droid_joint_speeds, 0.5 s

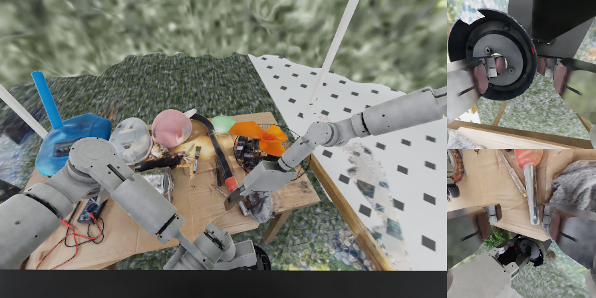R joints -6 70 132 79 -40 26 7, 407 -65 741, -9 45 -89, 18 -87 -46, 100. L joints 13 106 34 -102 -64 57 38, 189 -60 621, -1 -17 -99, -19 97 -17, 62. Torso joints 300. Base. Head 0 50. Camera 62 -2 1522, 65 0 -76, 0 -100 0

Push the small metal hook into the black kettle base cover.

[0.01, -0.01, -0.02, 0.03, -0.01, -0.02, 0.01, 0.00, 0.00, 0.00, 0.00, 0.00, 0.00, 0.00, 0.00, 0.40, 0.000, 0.000, 0.000, 0.000, 0.00, 0.00]
